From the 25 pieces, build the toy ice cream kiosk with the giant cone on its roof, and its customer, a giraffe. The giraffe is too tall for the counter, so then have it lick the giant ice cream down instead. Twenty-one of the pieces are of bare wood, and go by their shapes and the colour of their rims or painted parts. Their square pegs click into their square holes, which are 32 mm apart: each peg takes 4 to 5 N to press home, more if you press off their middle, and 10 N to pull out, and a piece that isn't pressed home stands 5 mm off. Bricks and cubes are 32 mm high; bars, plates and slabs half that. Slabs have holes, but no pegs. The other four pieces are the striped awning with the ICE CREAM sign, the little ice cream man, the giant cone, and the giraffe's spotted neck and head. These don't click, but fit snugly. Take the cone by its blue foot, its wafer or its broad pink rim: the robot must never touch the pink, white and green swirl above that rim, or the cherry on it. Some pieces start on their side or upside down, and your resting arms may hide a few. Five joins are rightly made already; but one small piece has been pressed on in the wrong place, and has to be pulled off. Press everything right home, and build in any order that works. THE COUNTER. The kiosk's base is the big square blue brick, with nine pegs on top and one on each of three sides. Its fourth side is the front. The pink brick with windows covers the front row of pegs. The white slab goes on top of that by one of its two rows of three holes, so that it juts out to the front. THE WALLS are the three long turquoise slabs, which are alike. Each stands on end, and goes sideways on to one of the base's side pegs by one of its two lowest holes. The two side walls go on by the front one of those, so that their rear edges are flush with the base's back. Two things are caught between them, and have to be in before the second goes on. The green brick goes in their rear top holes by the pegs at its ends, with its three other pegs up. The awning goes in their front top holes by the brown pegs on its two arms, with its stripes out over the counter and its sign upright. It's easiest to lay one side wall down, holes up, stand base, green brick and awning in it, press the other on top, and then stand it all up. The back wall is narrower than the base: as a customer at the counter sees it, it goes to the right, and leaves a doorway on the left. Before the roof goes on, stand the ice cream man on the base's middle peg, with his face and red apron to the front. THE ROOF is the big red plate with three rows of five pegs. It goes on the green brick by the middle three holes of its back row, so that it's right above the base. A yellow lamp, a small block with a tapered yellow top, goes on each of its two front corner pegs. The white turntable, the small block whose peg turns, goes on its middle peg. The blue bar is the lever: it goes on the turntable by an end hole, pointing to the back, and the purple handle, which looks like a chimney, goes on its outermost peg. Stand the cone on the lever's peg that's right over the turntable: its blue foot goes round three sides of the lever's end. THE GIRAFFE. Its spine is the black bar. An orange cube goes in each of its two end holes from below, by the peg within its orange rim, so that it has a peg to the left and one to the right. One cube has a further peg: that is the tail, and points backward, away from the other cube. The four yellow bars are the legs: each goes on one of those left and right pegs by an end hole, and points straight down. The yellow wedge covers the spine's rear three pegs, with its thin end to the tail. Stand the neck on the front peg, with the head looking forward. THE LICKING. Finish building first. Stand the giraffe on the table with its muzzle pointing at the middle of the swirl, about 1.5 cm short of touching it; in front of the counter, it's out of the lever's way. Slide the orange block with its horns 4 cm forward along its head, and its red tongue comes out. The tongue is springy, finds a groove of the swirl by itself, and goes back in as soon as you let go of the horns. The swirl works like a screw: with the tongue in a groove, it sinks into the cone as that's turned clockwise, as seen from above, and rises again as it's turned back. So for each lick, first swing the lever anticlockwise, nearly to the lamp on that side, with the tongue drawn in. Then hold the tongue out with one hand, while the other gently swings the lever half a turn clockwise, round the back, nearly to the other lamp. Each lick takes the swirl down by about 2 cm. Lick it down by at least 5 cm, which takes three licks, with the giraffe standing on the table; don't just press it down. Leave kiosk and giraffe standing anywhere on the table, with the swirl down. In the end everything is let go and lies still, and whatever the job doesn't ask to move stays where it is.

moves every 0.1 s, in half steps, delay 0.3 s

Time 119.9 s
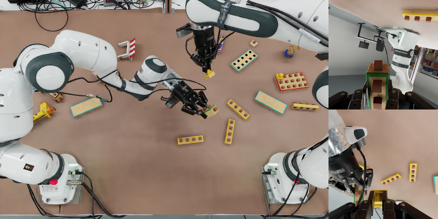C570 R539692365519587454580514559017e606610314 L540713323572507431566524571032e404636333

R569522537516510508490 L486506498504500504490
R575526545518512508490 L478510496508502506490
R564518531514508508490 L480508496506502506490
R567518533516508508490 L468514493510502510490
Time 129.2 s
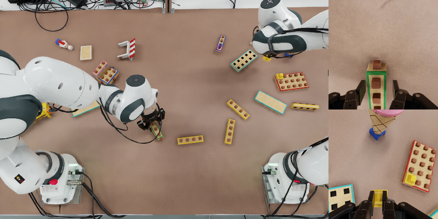C570 R630737414541591498543479412017e620608318 L480755322515597479585498553050e401605297

R534526507522534482490 L455446587506514502500
R530522506522530484490 L448454593506518500500
R522516508516520486490 L457466567504514502500
R520514508514518488490 L455466565506514502500
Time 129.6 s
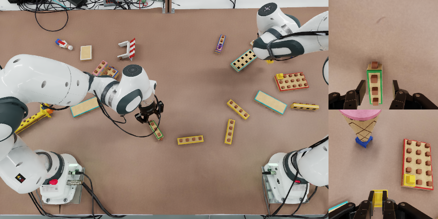C570 R635742413546589499523487404017e618609320 L478746330516597481586496551050e396602294

R518512508514518488490 L453466565506516502500
R520512510516518488490 L445460575506518502500
R518510510514514488490 L453464561504514504500
R516512508512512490490 L447462565506514504500
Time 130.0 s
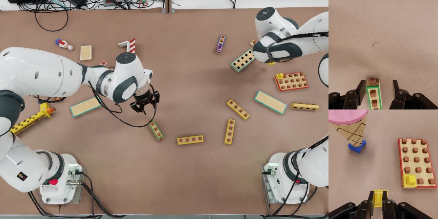C570 R637744413549587499513492401017e617610321 L473744341517597483589493545050e393602296

R514512508512512490490 L445462567506514504500
R516512508512512490490 L437460573506516504500
R514510508510508490490 L447464557504512504500
R514512510508506490490 L443464559504514504500
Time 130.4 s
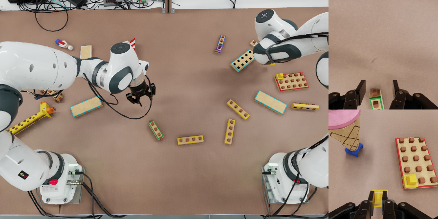C570 R639746413550587500507496400017e616611322 L468741351517597484592491539050e391602297

R514514510506504492490 L439464561506516504500
R514518510506502492490 L431462569506516504500
R512514510506502492490 L441464553506512506500
R512514510506502492490 L437464555506512506500
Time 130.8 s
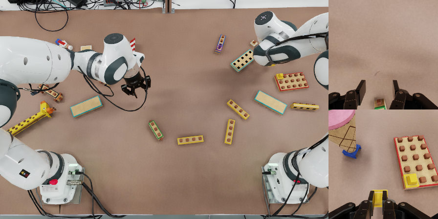C570 R640747412551586500504498400017e616612322 L462739360517598486594489532050e389602298

R510510510504502492490 L433462557506514506500
R510510510504502492490 L425460565506516506500
R510506510506502492490 L437464551504512506500
R508506512506502492490 L433464551504512506500
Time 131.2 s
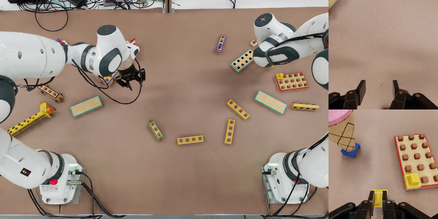C570 R640750412551586500504498400017e615613323 L455736369516598488596487526050e387602299

R508506512506502492490 L429462553504514506500
R508504510504504492490 L421460559506516508500
R510504510504504492490 L433464545504512508500
R508502512506502492490 L429464547504512508500
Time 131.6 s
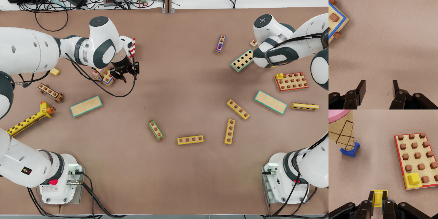C570 R640750412551586501505498400017e615613324 L448734377516598490597486520050e385602300

R508502512506502492490 L425462547504514508500
R508500512506502492490 L415460555504516508500
R508500510504502492490 L427464543504512508500
R510500510504502492490 L425464543504512510500
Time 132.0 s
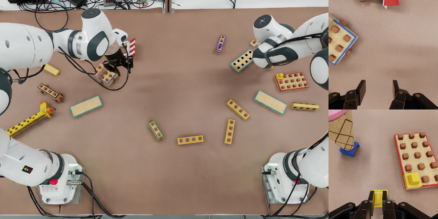C570 R640751412551586501505498400017e615613324 L440731385515599492598486514050e384602301

R510500510504502492490 L421464545504512510500
R510500510504502492490 L413460549504514510500
R510500510504502492490 L427466539502512510500
R510500510504502492490 L421464539502512510500
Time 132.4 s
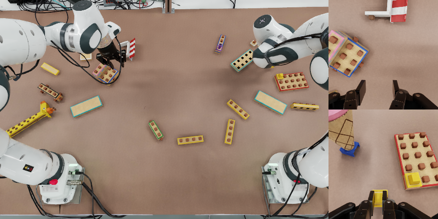C570 R640751412551586501505498400017e615613324 L432728393513599494599487507050e382602302

R506500510504502494490 L419464541504514510500
R502500510504502494490 L409462547504514512500
R500500510 L423468535502510510500
R502498510 L419466535502512512500
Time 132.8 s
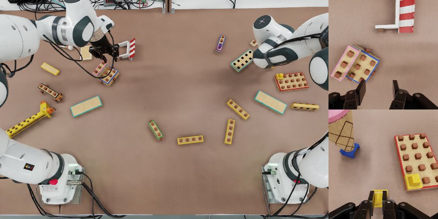C570 R641751413553585501504499400017e614614324 L423725399512599496599489500050e380602303

R502498508 L415466539502514512500
R504498508 L411464541502514514500
R502498506 L423468535500510512500
R502498506 L429472531500510512500
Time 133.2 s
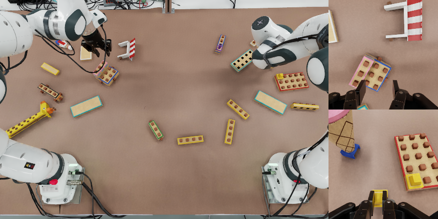C570 R641751413554584502504500400017e613614324 L414722405509600499599491494050e378602303

R502498506 L438476527500508512500
R502498506 L444480527498508512500
R502498506 L448482525498506512500
R500498506 L454486521498504510500
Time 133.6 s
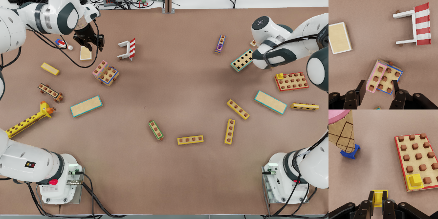C570 R641751413554584502503500400017e613614325 L405718410507600500599494488050e377602304

R500498504 L458488519498504510500
L460490517496504510500
L460490519496504510500
L460490519496504510500
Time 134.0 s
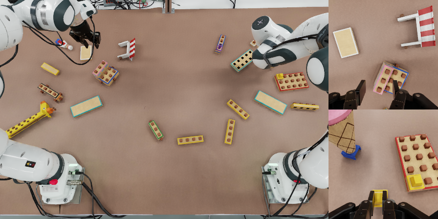C570 R641751414554584502503500400017e613614325 L402717413505600501599495486050e376602304

L462492519498502510500
L462492515498502510500
L464492511498502510500
L466492509496502508500
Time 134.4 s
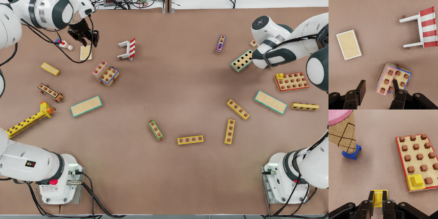C570 R641751414554584502503500400017e613614325 L400716414504600501599496484050e376602305

L468492507496500508500
L470494508496500508500
L472494508496500508500
L474494508496500508500
